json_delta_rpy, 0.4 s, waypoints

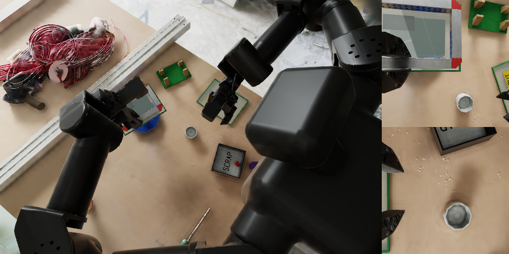R 246 -116 38, -1 21 -98, 100 3 0, 60. L 446 100 146, -8 -25 -96, -95 32 0, 18. Camera 137 185 964, 17 -22 -96, -79 -62 0

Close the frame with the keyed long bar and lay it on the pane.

{"right": {"position": {"x": 0.4, "y": 0.0, "z": -0.1}, "rotation": {"roll": -0.1, "pitch": -0.1, "yaw": -0.1}, "grip": 0.59}, "left": {"position": {"x": -1.7, "y": -0.4, "z": -4.8}, "grip": 0.00}}
